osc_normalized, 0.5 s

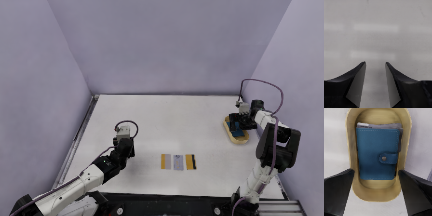R 416 -436 57, 48 7 -87, 13 -99 -1, 84. L 270 210 114, 85 7 -52, 7 -100 -2, 41. Camera -121 20 857, 66 1 -75, 0 -100 -1

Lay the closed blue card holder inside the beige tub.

[-0.005, 0.003, 0.282, 0.012, -0.007, -0.015, -0.82, 0.000, 0.000, 0.000, 0.000, 0.000, 0.000, 0.08]
